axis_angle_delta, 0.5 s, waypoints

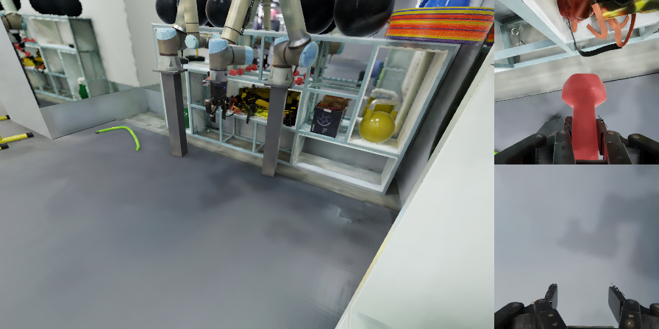R -450 -169 528, 0 0 -100, 90 -43 0, 59. L 149 120 533, 3 10 -99, -39 -92 -10, 27. Camera -1374 -565 890, 83 22 -52, 29 -96 6

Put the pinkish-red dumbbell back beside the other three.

right position: 0.0 0.0 0.0; rotation: -0.70 -0.42 0.57 0.1; gripper: 6.0
left position: 2.6 -12.5 9.3; rotation: -0.60 -0.75 -0.27 34.0; gripper: 0.0
